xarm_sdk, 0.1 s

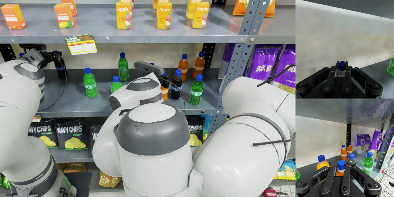R 472 -111 156, 79 -59 -17, -60 -80 0, 26. L 692 435 154, 92 -36 -18, -36 -93 0, 27. Camera -328 13 690, 76 -5 -64, -5 -100 2
right.set_servo_cartesian([472.4, -111.0, 156.2, 179.4, -80.0, -35.9])
right.set_gripper_position(252)
left.set_servo_cartesian([692.0, 434.7, 153.7, 179.8, -79.9, -21.2])
left.set_gripper_position(261)

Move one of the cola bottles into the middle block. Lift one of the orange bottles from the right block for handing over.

right.set_servo_cartesian([472.1, -110.2, 166.4, 179.5, -79.9, -36.1])
right.set_gripper_position(0)
left.set_servo_cartesian([692.1, 432.4, 169.5, 179.9, -79.9, -21.8])
left.set_gripper_position(0)
